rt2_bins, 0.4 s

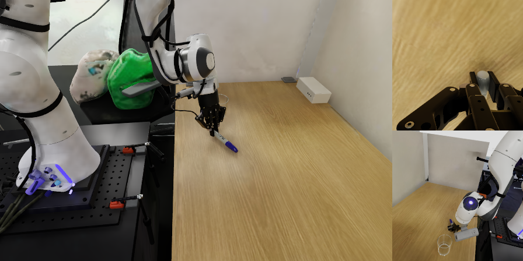R 459 145 23, 16 -28 -95, 85 53 -2, 19. Camera 338 -456 529, 7 77 -63, 100 -9 -1

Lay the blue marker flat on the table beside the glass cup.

0 128 127 127 128 128 128 255
